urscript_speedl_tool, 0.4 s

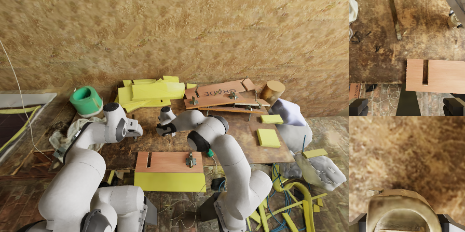R -71 1067 679, -1 100 1, -59 -1 81, 58. L -291 763 437, -1 100 2, 100 1 4, 78. Camera 1091, -1 79 62, 100 1 0

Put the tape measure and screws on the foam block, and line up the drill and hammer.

speedl(in_tool([-0.001, 0.001, -0.009, 0.00, 0.00, 0.00]), a=5) # right
rq_move(80) # right
speedl(in_tool([0.000, 0.000, 0.000, 0.00, 0.00, 0.00]), a=5) # left
rq_move(0) # left
